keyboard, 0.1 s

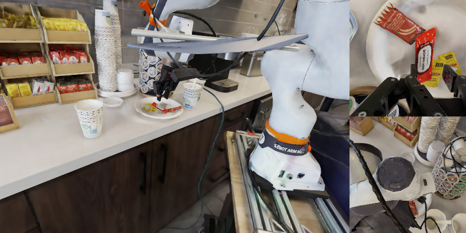R -23 333 801, -16 97 17, -73 0 -69, 43. Camera 397, 4 47 88, 100 -9 0

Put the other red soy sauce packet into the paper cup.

> r1
